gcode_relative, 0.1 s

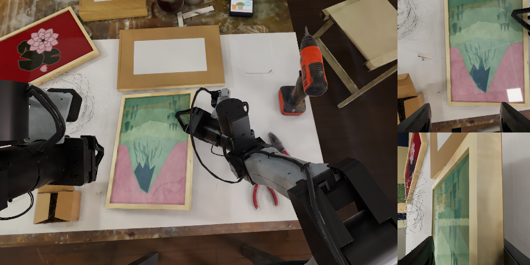R 403 19 62, 56 67 -48, -3 -56 -83, 50. L 261 192 279, 41 -9 -91, -10 -99 6, 59. Camera 132 0 702, 34 -2 -94, -5 -100 0

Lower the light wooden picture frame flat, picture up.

T1 G91 G1 X0.1 Y-7.7 Z2.4 A0.0 B-0.2 C-0.1 S50.4
T2 G91 G1 X-0.4 Y0.1 Z0.0 A0.0 B0.0 C0.0 S59.2
